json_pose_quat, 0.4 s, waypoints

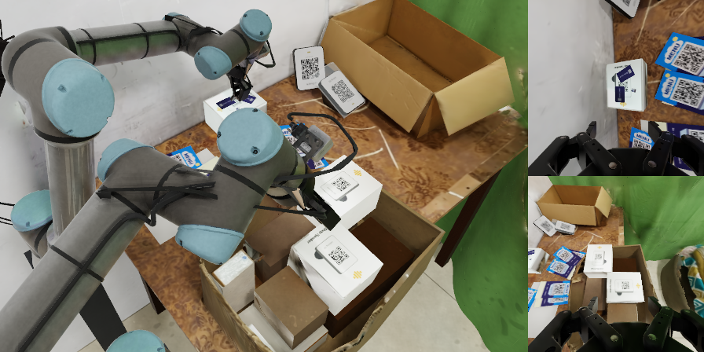R 379 -269 431, 47 2 -88, 2 -100 -1, 87. L 596 302 228, 0 47 -88, -5 -88 -47, 88. Camera -18 -615 1126, 41 50 -76, 77 -63 0
{"right": {"position": [0.379, -0.269, 0.431], "rotation": [0.009, -0.971, -0.010, -0.240], "gripper": 0.087}, "left": {"position": [0.596, 0.302, 0.228], "rotation": [0.243, -0.970, 0.023, 0.008], "gripper": 0.088}}

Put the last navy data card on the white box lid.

{"right": {"gripper": 0.088}, "left": {"position": [0.587, 0.291, 0.246], "rotation": [0.243, -0.970, 0.023, 0.007]}}
